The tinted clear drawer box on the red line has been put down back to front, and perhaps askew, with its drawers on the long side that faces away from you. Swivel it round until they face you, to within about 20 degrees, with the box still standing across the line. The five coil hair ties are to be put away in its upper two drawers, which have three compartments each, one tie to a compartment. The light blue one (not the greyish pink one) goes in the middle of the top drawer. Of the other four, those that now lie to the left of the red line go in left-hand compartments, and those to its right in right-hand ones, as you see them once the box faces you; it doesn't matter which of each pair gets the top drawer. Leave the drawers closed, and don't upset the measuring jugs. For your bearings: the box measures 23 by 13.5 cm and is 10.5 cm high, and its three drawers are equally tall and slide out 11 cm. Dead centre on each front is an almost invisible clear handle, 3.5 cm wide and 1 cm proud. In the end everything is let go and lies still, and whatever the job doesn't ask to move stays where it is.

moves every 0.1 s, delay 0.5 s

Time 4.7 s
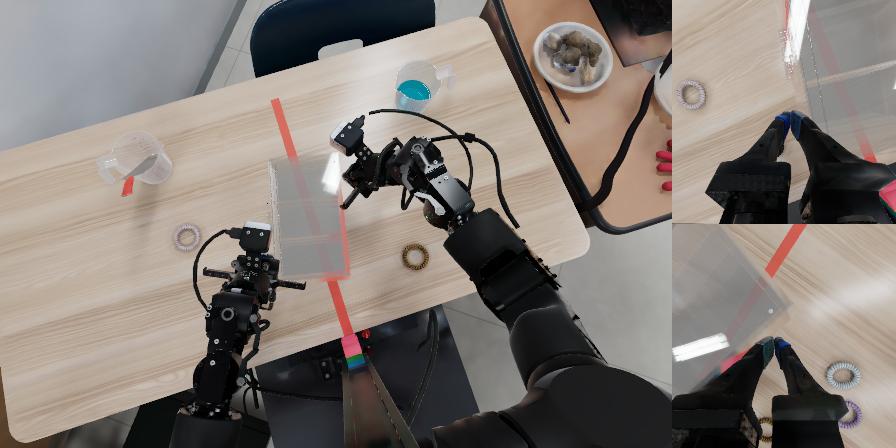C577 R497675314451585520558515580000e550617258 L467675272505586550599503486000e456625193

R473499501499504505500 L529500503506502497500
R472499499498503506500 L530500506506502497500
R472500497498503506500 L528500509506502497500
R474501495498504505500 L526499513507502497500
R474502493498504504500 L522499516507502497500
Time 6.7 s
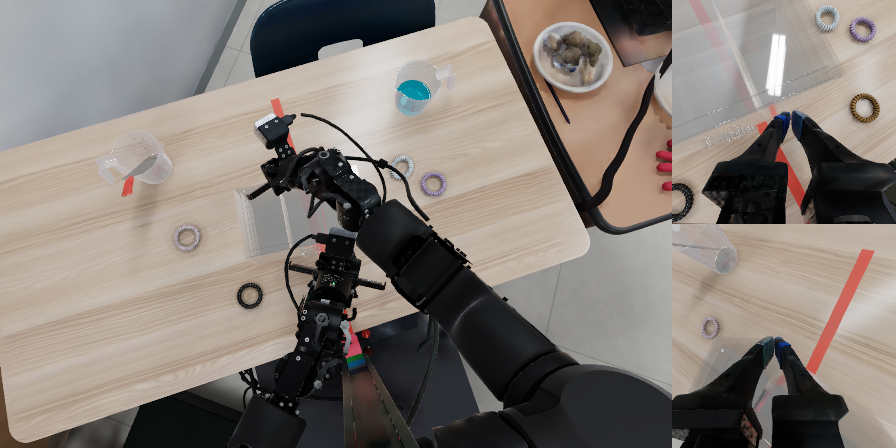C577 R461670313440575528569530566000e527611261 L502676277517575564598492483010e469628197

R542502500502493495505 L484492492492491497508
R527500500502496497505 L488494496496494498500
R524498498502494498506 L488495495495493498512
R530498497501492498500 L486495492493491497512
R541500500502493496500 L484492493493490497507
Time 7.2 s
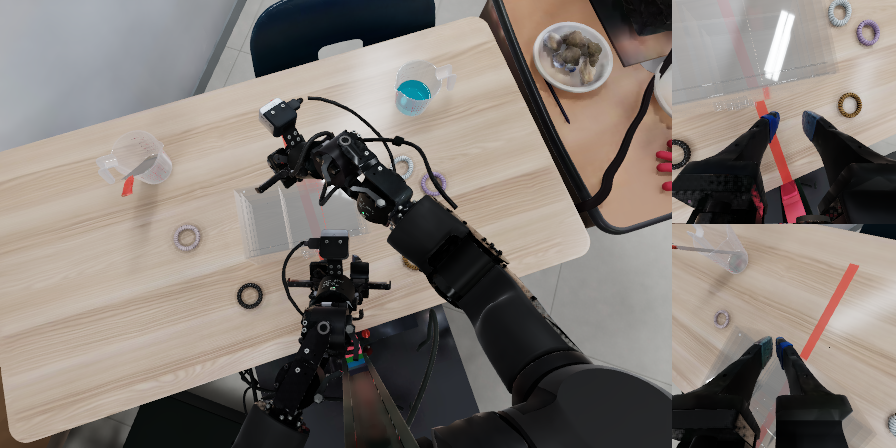C577 R470660314440576524564527571003e538614262 L499671272512583554599485501033e469628195

R527500500501496497500 L489495495495494498500
R525499496501495497500 L490495496496494499511
R529498493502492497500 L488494495495493498511e507500498
R541500494502492495500 L486493495494492498506e507500499
R527500496501495497500 L491495497496494498500
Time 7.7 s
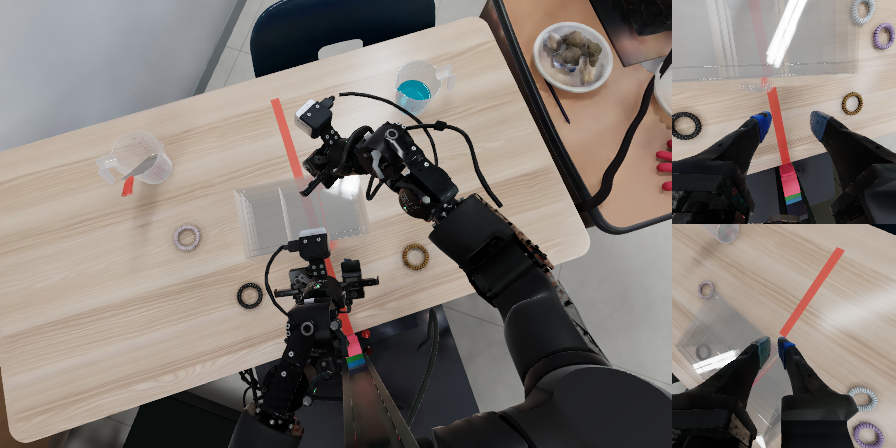C577 R486660314443579520557522579008e551614262 L494669269510588546597481516046e469628195

R523499491502495498507 L495497500
R526499483502492497507 L497498501
R535501480502492496500 L497499501
R522500487501495497500 L498499501
R519503484501494497505 L497499501
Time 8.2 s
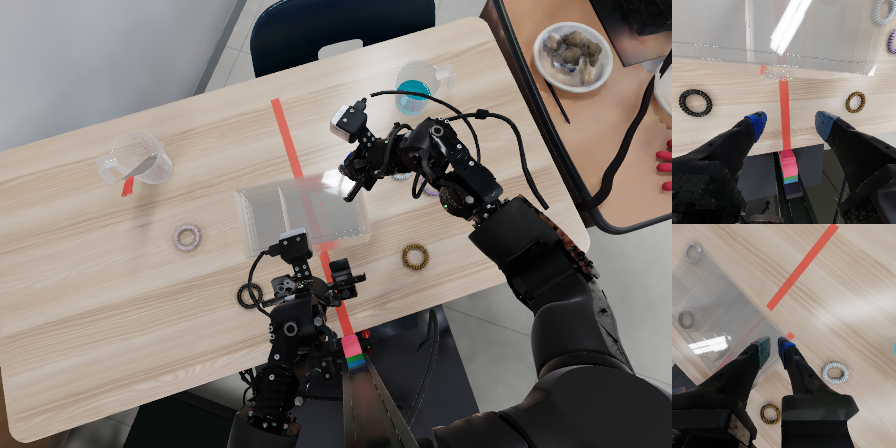C577 R501660311446583515549516585009e563612259 L489667266509592538594480527056e470628195

R521505479502492498505 L498499501
R530509474502491496500 Le505500498
R519505483501494497500e519487493 Le505500498
R514508483501494498500e516488495
R515512478502493497500
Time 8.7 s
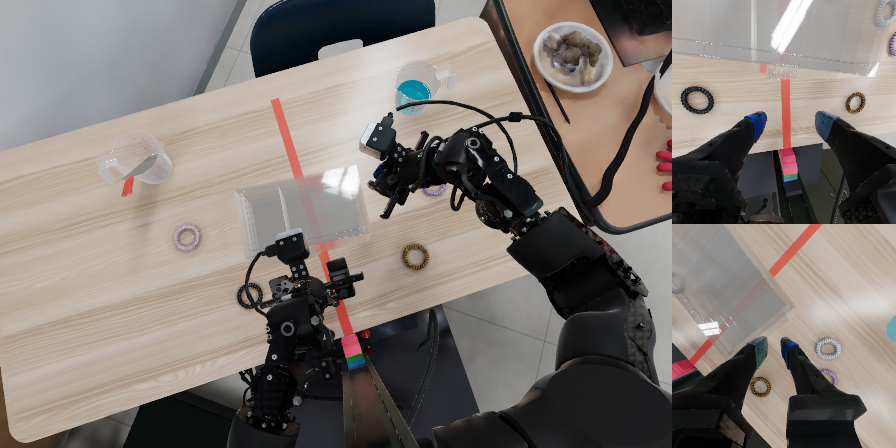C577 R511660304448585512541513591016e573609255 L489667266509592538594479527056e470628194

R522517472502492495500
R514512479501494497500
R514511480501494498507
R516514477501492497507
R521519470500491495500
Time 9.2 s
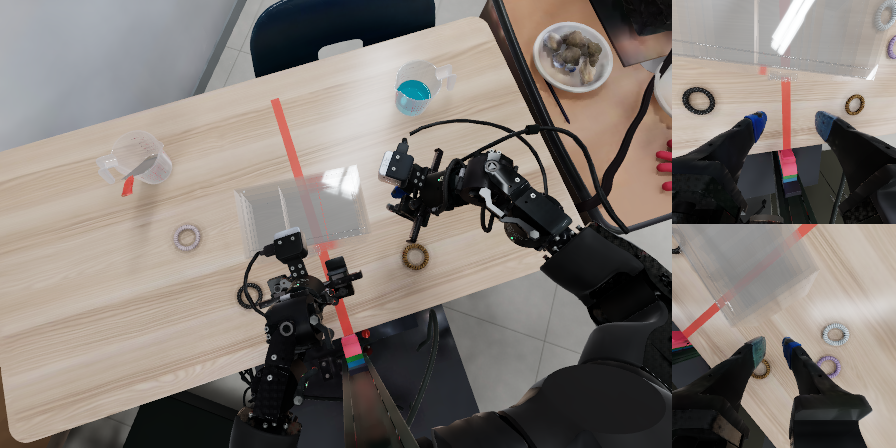C577 R522665295452587509531508595019e581605251 L489666266509592538594479528056e471627194

R513512479500494498500e509489498
R512510481500495498500e508488499
R513510483502495497500
R512510483502495498500
R511510482500495498500
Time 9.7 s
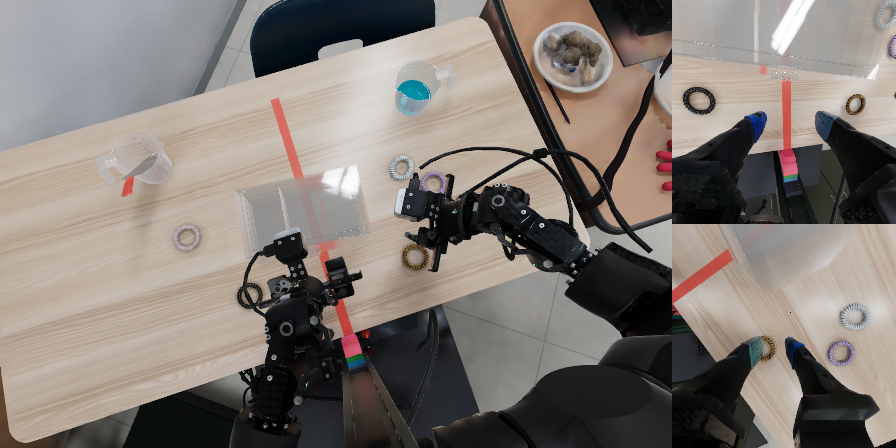C577 R531674283457590504518504598025e587601246 L489666266509592538594479528056e471627194

R509507487500496498500
R505504493
R504503494501498500505
R505503494501498500505
R506504492
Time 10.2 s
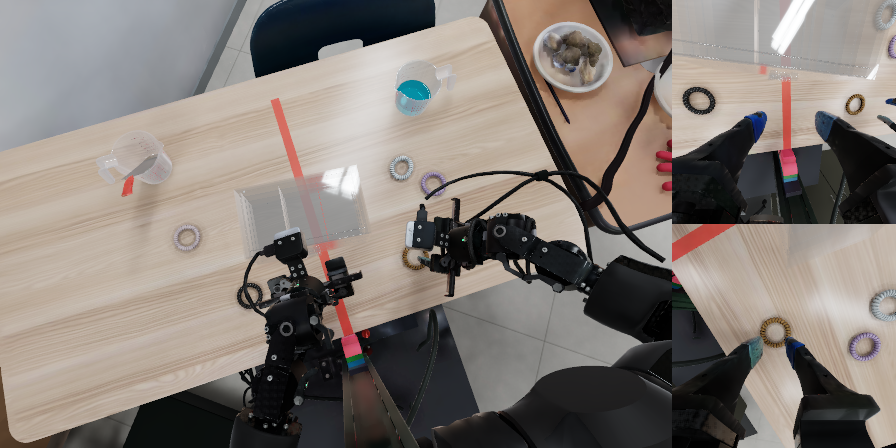C577 R536678275460592503510502599025e589598245 L489666266509592538594479528056e471627194

R505504493500499499500
R505504494500498499500e502495503
R505503494e502494504
R505501497
R503500500
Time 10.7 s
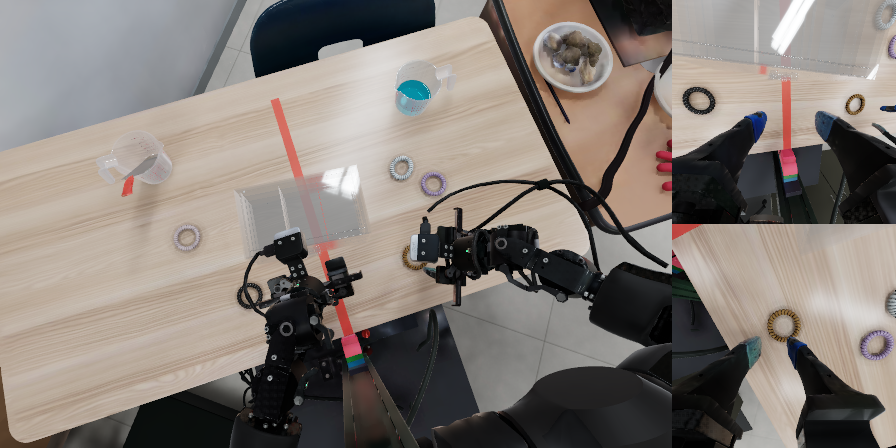C577 R538680272461592502507501600029e590597244 L489666266509592538594479528056e471627194

hold
hold
hold
R498507501 L498510505500502500500
R495514502 L496519510500503500500
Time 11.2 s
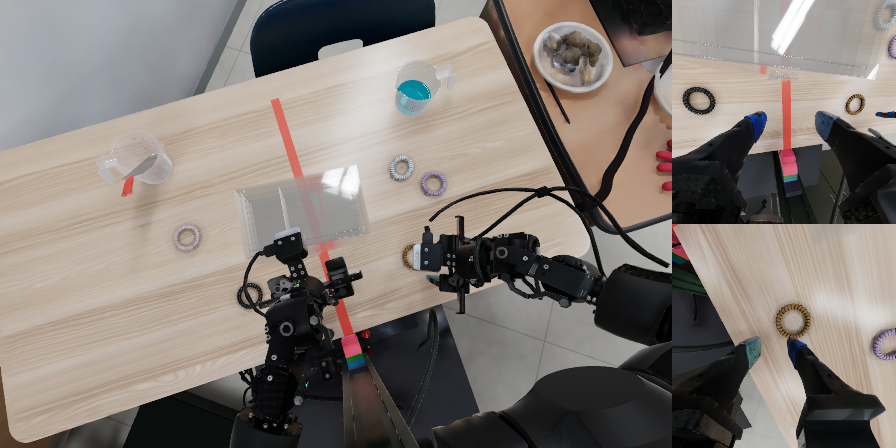C577 R540682269462593500505502600029e590597244 L489666266509592538594479528056e471628195

R492519502 L493529514500503501500
R491519503 L492532517500503501500
R495512502 L495522510
R495508501 L496515508e491501511
R495508501 L499513509500501500500e490501512
R494508500 L496513509
R497506500 L498513507
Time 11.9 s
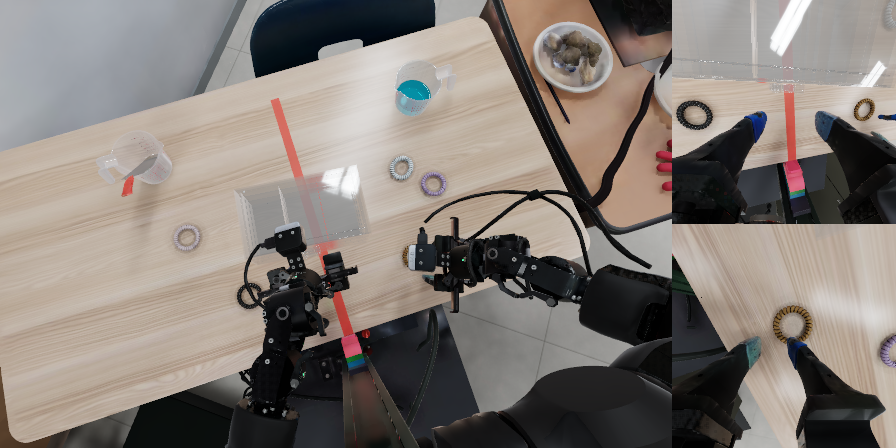C577 R538688270463593501505501600029e588601244 L487676271510592539595480523056e470628197

R498503500500499500471 L500507505499501500460
R498501500501499500471 L500503502500500499460
R498500500501500500483 L500500502500500499460
R499500500500500500490 L499501501500500500466
R499500500500500500491 L499501501500500500466
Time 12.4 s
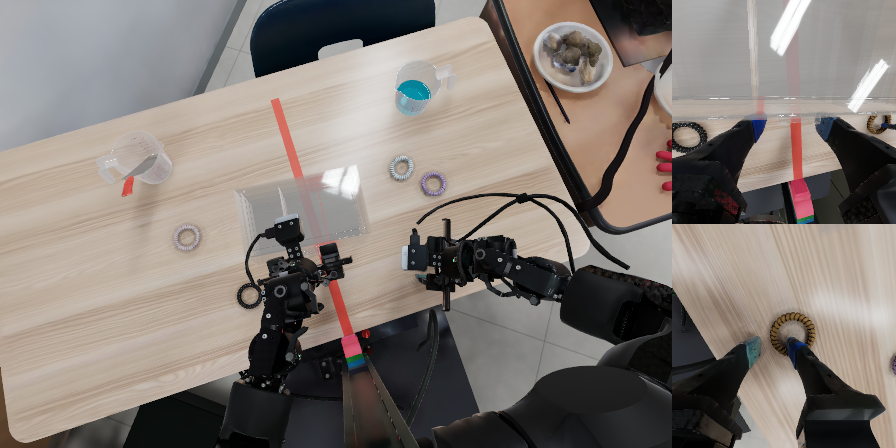C577 R537692271463593501505501600029e585604245 L485682275510592538596481522056e468628202

R499500500500500500491 L499501501500500500466
R499498499 L502501491
R499496500 L504501480498500500490
R499493500 L507500470e493498478
R501491501 L508500466497501499490e493497475
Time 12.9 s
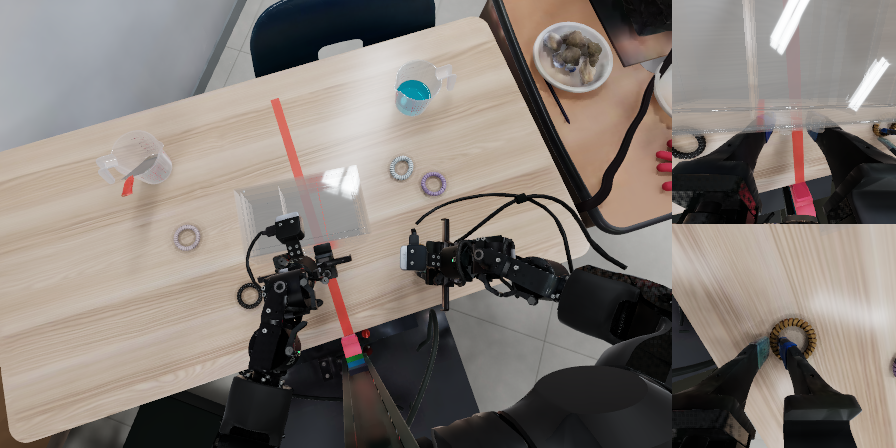C577 R536692271462593501505501600010e585605245 L485683275511592538596480522035e468628202

R501489502 L508500464496501499490
R501488501 L509500464496501499490
R499486500e506489504 L508500467496501499490
R499485500e506488504 L507501471497501500490
R497484500 L505501482498501500518
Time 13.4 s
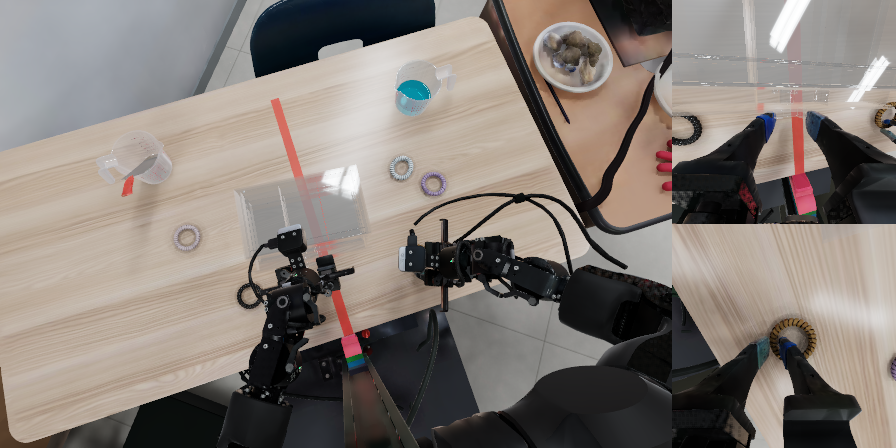C577 R536690270463593501504501600010e586603245 L488682265512593536595479522035e467627195

R495484501 L503501491499501500518
R492484501 L498491495501501497514e502497490
R491483502 L494481495503500495500e499494485
R488484502 L488475495504500494500
R486485502 L487473495504502494500
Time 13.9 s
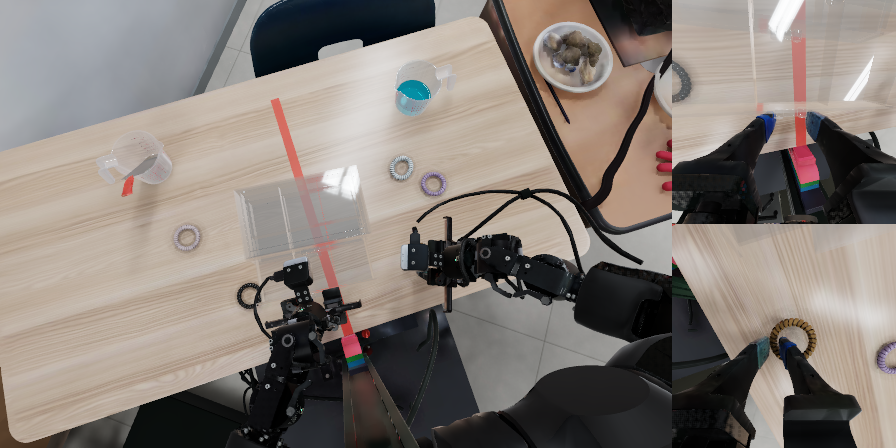C577 R535684270463593501505501600010e588600246 L490682254513594533595479522035e466625186

R484486501 L483478497504509499495
R483487501501501501491 L482482498504515503495
R482489499 L480486498503518504495
R481489499 L479485501504518504500
R480490499 L478487501504518505500
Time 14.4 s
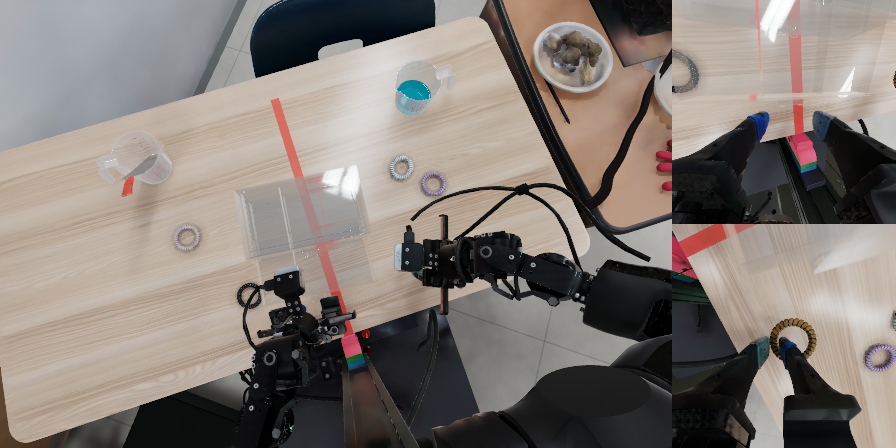C577 R531677269464593501505501600010e588598246 L487673251522591536594471517050e462622181

R479491499500501501491 L479488500503518505500
R480493499 L480492500503518505500
R480494498 L480495501504518505500
R480496498501501502491 L481500500503517504494
R479497497 L480503499503517504494
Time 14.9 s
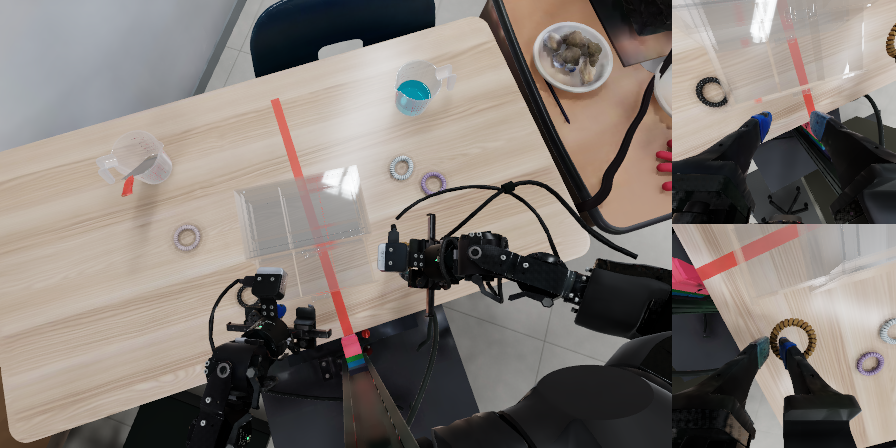C577 R524673268464593501506501600010e587600247 L479667250527590534596475489044e451619180

R480498497 L481507499503517505495
R481498497 L481510499503517505500
R483499498 L482514499503517504500
R485499498500501500491 L482518497502518505500
R487499499 L483519497501518505500
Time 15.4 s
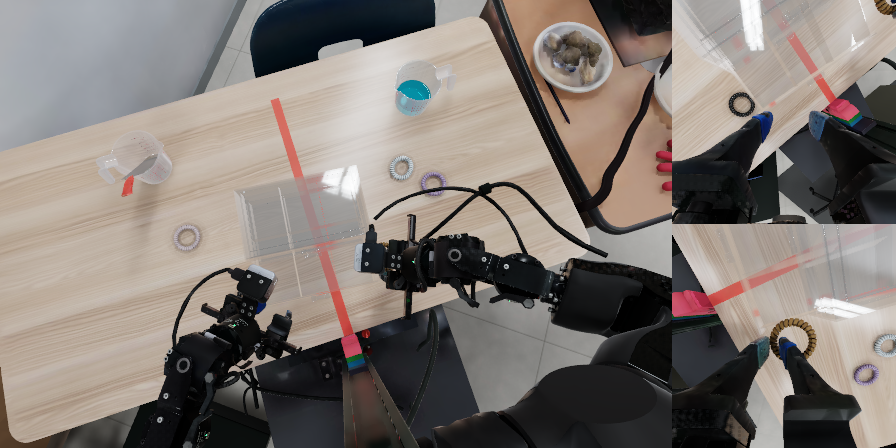C577 R515671267463593502508501600010e582605249 L470666250531590529589483457039e441614182

R489500499 L484518498502517505500
R494500500 L489512498501510503500e486490510
R496500501 L491510497500508502494e485489511
R497500501 L490511498501510503494
R495500501 L490511497501510503500
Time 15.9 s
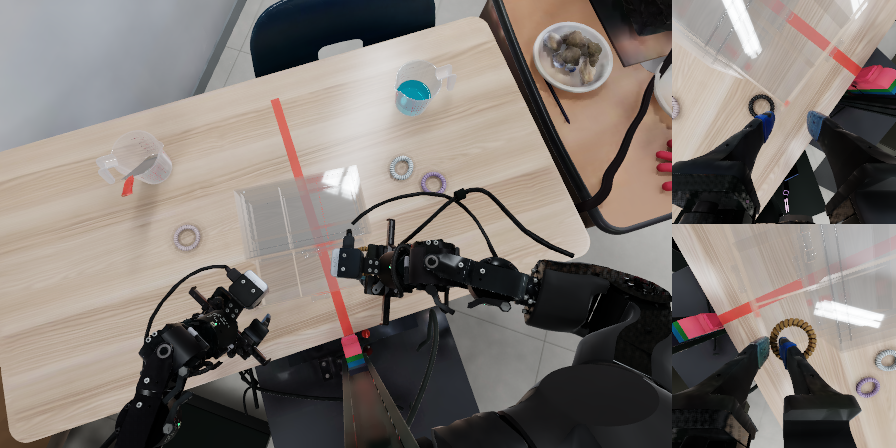C577 R506671265462593502508501600010e577609249 L462672249533591524572492431037e435610185

R497500501 L493508497500507502500
R498501501 L494506498500506502500e490491510
R499501501 L494507499500506502500e488490511
L492507498500506503500
R499500501 L493507498500506502500
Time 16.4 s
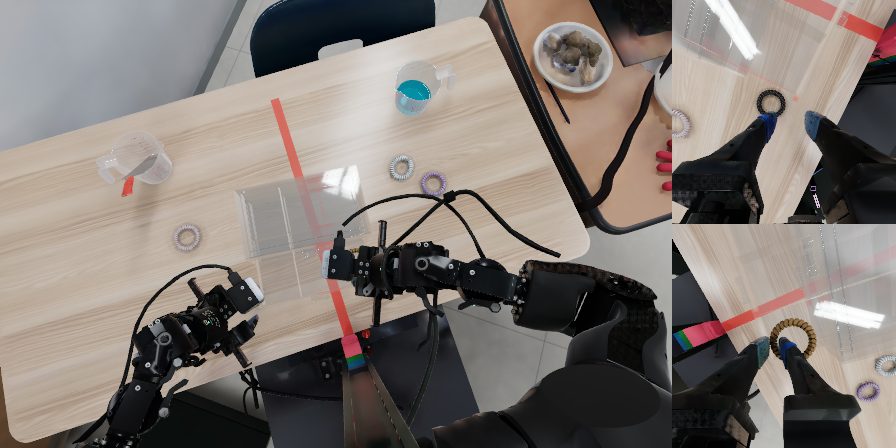C577 R503671265462593502508501600010e575611250 L457677249533592521558498419032e430608190

R498500501 L493507498501506502500
L495505499500504501500e493493508
L499503498e493493507
R501500502 L497501499
R501500502 L499501498
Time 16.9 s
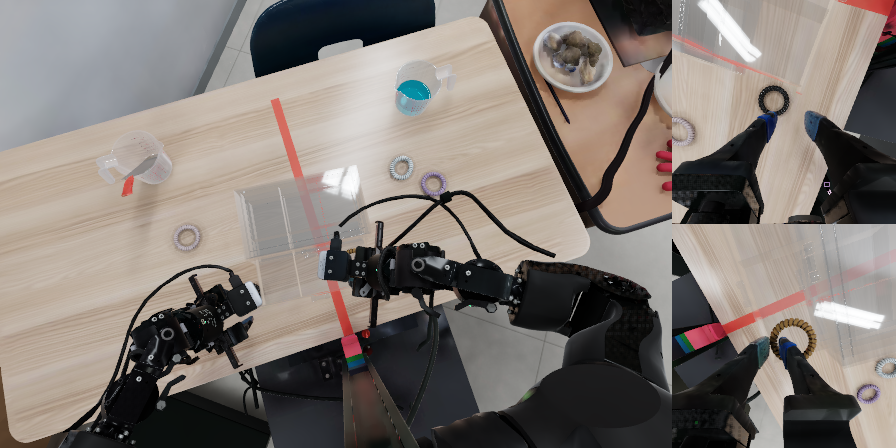C577 R503671265462593502508501600010e574612250 L455680249533592519550500413032e427606193

hold
hold
hold
hold
hold
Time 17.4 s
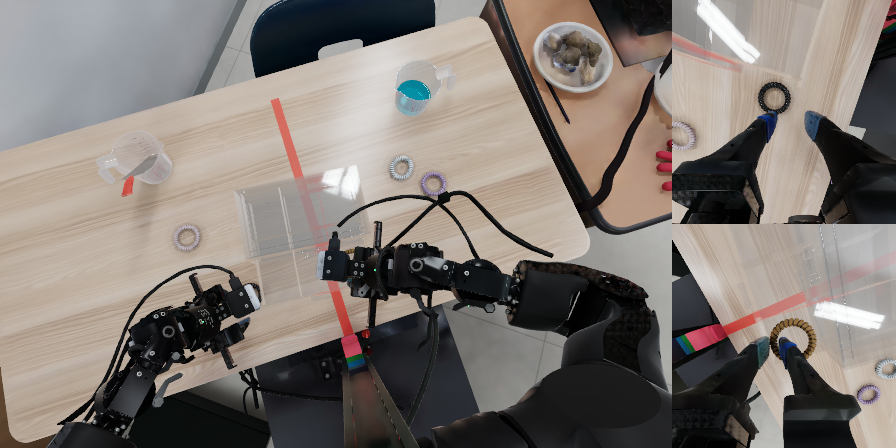C577 R502671265462593502508501600010e574612250 L454681249533593518546500411032e426604195

R498506502 L501508502
R496511504500502500491 L503516503
R495513503 L504522503
R495512502 L505523503e505508514
R497515502 L504519502e502504514
R497517502 L503514501
R498515501 L504509501
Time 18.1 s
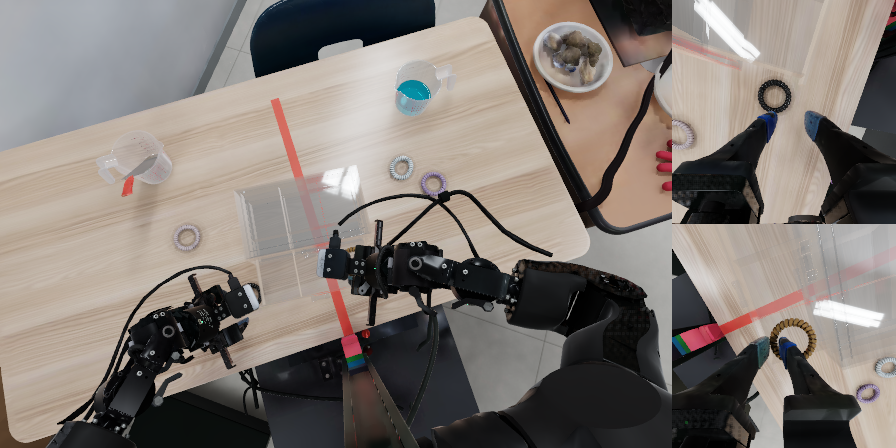C577 R502673266464593503510500600010e573613250 L453684249533593518547500411032e427605196

R498511500 L503506502
R497505499499499501514 L501503501501500501468
R498501498500499501510 L501502500501500501468e498498504
R497499498500499501508 L502502498500501500481e498498504
R498499498 L502502496499502500490
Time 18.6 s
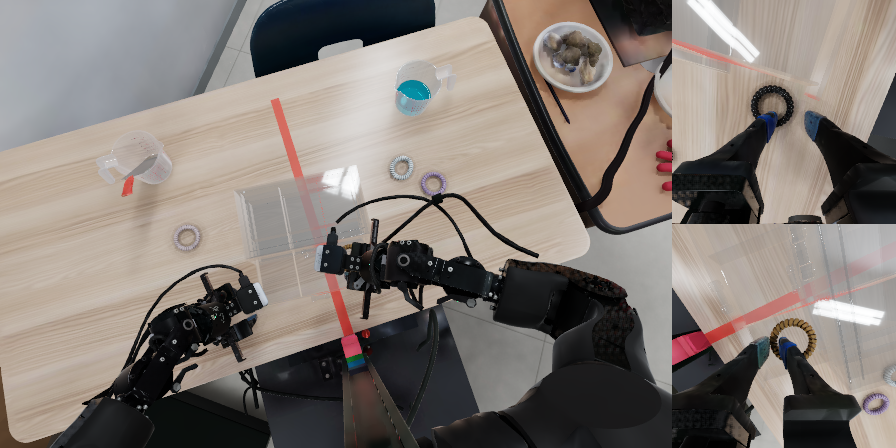C577 R501680268463593504511500599010e570615250 L455692250533593517547500412032e428608201

R498500498 L502502497499501500490
R498499498 L502501497499501500490
R499488498 L502495497
R501477499 L502489497
R512469508501504501500 L500478500
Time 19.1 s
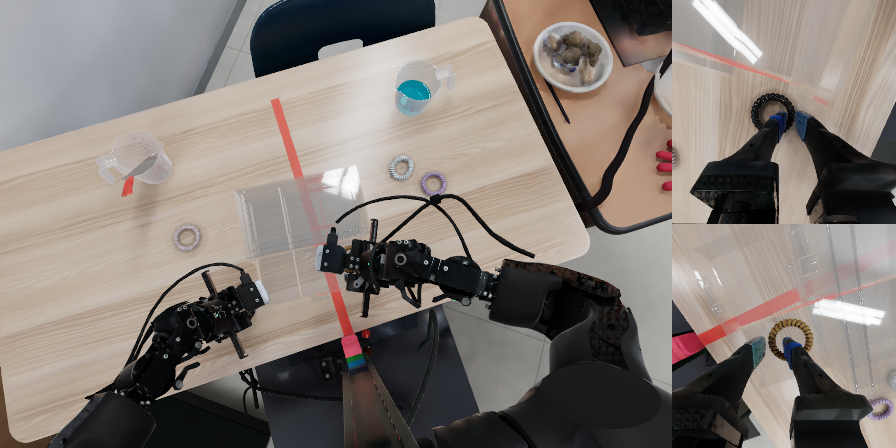C577 R501681268464593504511500599019e570615250 L455692251532593520547502412010e428608202

R521466516502509502500 L495471503
R529473520502512501500 L491470505
R529480519502512502500 L488474505e486478500
R530485519502513502500 L485476506501499501490e487478501
R528490523502515502505 L485476506
R526494527502515503505 L488475507501499500490
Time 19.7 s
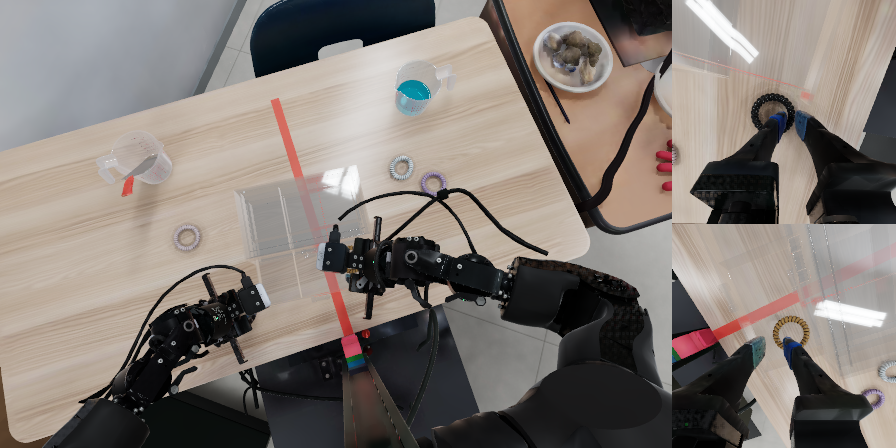C577 R504671270461592506515500599019e575611250 L456686249533593517546500411010e426605200

R521497524501513502500 L490478508
R519506527501513501500e501502495 L504486510
R514513530501514502500e495509496 L520493510502499501490
R514516530501514502500 L528495510
R512517529501513502500 L529496509
